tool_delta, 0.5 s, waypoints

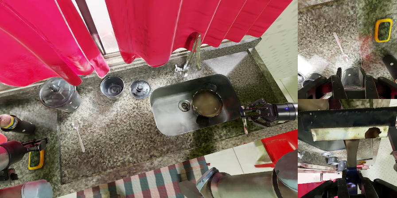R 425 703 209, -91 41 6, -9 -5 -99, 25. L -440 668 83, 4 92 39, -100 7 -6, 42. Camera 919, 0 93 37, 100 0 0

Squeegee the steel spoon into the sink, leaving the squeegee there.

R472512506512499505475 L500500500500500500501
